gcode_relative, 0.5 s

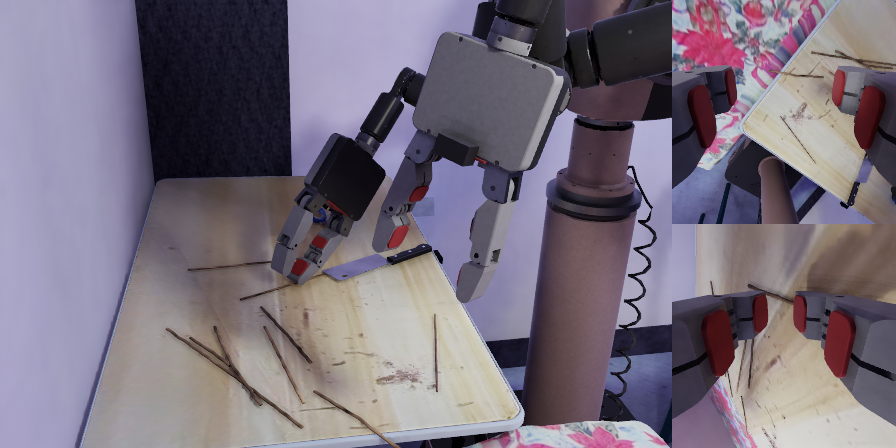R 554 -17 25, 57 37 -74, -61 -41 -68, 34. L 419 414 254, 28 1 -96, 61 -77 17, 106. Camera 632 1169 659, -13 -90 -41, -99 14 0

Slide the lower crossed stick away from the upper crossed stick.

T1 G91 G1 X-8.6 Y15.0 Z0.2 A0.0 B0.1 C-13.2 S35.5
T2 G91 G1 X0.0 Y0.0 Z0.0 A0.0 B0.0 C0.0 S105.4
